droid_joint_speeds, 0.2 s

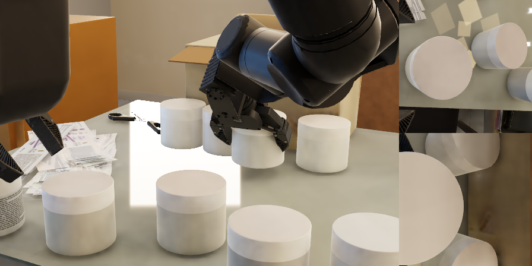R joints -43 -12 53 -70 -70 32 -49, 621 -34 49, 69 3 -72, 4 -100 0, 98. L joints 12 84 -28 -144 31 32 -20, 224 146 98, 12 -59 -80, -98 -19 -1, 107. Camera -359 -398 397, 85 43 -30, 45 -89 0

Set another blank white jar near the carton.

[-0.20, 0.28, 0.09, 0.76, 0.21, -0.21, 0.44, 0.46, 0.00, 0.00, 0.00, 0.00, 0.00, 0.00, 0.00, 0.00]
